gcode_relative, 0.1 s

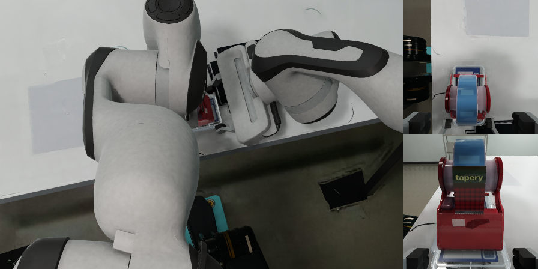R 635 -75 22, 1 82 -57, 100 -1 -1, 77. L 640 -1 136, 1 -1 -100, 100 -1 1, 76. Camera 152 69 1157, 36 -8 -93, -23 -97 0

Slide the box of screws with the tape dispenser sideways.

T1 G91 G1 X0.0 Y0.0 Z0.0 A0.0 B0.0 C0.0 S77.4
T2 G91 G1 X-0.6 Y-0.2 Z0.5 A0.0 B0.0 C0.0 S77.6
